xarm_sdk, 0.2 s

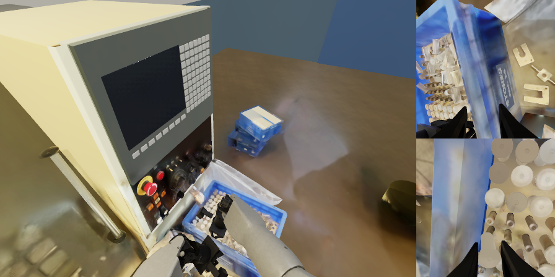R 567 53 142, -8 29 -95, 90 -38 -20, 22. L 446 43 224, 18 -55 -82, -58 62 -54, 32. Base. Camera 155 61 1049, 76 1 -65, -1 -100 -3
right.set_servo_cartesian([567.4, 53.2, 142.1, -168.4, -13.4, 64.3])
right.set_gripper_position(212)
left.set_servo_cartesian([446.0, 42.6, 224.3, -146.7, -11.9, -144.7])
left.set_gripper_position(299)
base.move(0.0, 0.0, 0.0)

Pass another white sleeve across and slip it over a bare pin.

right.set_servo_cartesian([561.2, 47.5, 130.7, -168.8, -12.2, 64.4])
right.set_gripper_position(318)
left.set_servo_cartesian([446.2, 42.5, 224.1, -146.7, -12.0, -144.6])
left.set_gripper_position(305)
